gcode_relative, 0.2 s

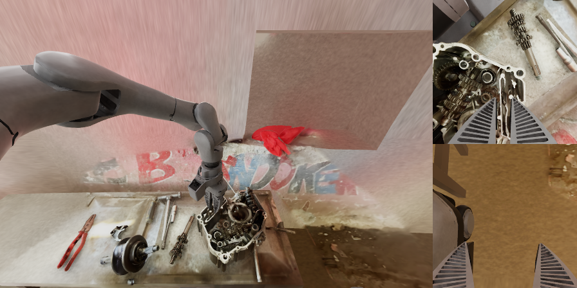R 149 -410 -121, 14 0 -99, -1 -100 0, 119. L 448 35 150, 1 -2 -100, 65 76 -1, 24. Base. Camera 43 23 720, 84 0 -54, 0 -100 0

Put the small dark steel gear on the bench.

T2 G91 G1 X-0.1 Y-16.4 Z0.3 A0.3 B0.5 C-13.3 S29.0
